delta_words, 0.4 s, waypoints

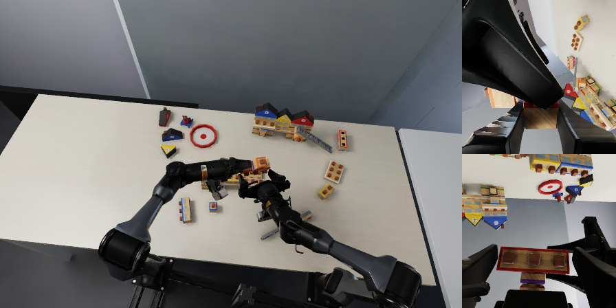R 101 780 386, -31 45 84, -95 -18 -26, 97. L 65 762 412, 95 17 26, -25 93 26, 31. Camera 1056, 2 86 51, 100 -3 0

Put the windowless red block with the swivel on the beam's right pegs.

R right 1 up 1 away 1 tipaway 0 close 30 L right 1 tipaway 0 close 11
